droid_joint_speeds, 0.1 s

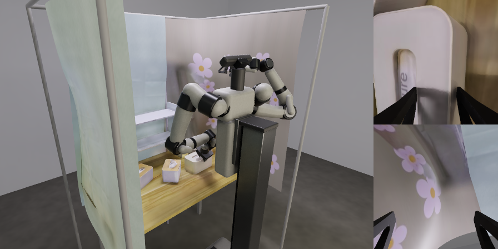R joints 34 66 126 -142 18 -50 -77, 275 -255 622, 93 0 -36, 12 94 31, 89. L joints -17 14 -81 -104 -16 69 -6, 306 -116 82, 42 -26 -87, -90 -6 -42, 45. Camera -629 809 795, 72 -60 -34, -64 -77 0

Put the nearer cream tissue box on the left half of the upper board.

[0.00, 0.00, 0.00, 0.00, 0.00, 0.00, 0.00, 0.00, -0.13, 0.04, -0.03, -0.29, 0.05, 0.22, -0.04, 0.57]
